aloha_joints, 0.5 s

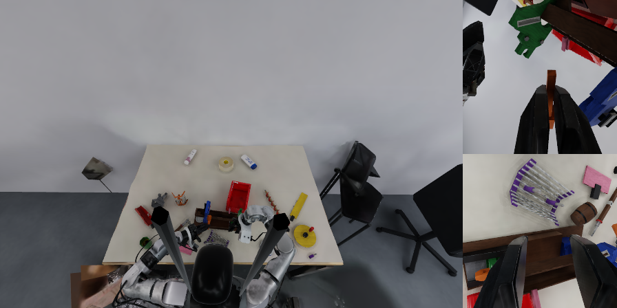R joints -96 -56 75 22 20 -65 71, 258 -46 159, -17 51 -84, -3 85 52, 32. L joints -18 75 -11 -28 82 -24 13, 275 77 153, 55 -80 -25, 63 59 -50, 6. Camera -49 -47 1061, 65 3 -76, 6 -100 1
[-0.307, 1.305, -0.187, -0.482, 1.435, -0.420, 0.226, 0.07, -1.678, -0.982, 1.312, 0.389, 0.341, -1.142, 1.241, 0.39]

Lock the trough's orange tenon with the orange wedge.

[-0.465, 1.103, -0.451, -0.427, 1.757, -0.451, 0.398, 0.00, -1.678, -0.982, 1.312, 0.389, 0.341, -1.142, 1.241, 0.39]
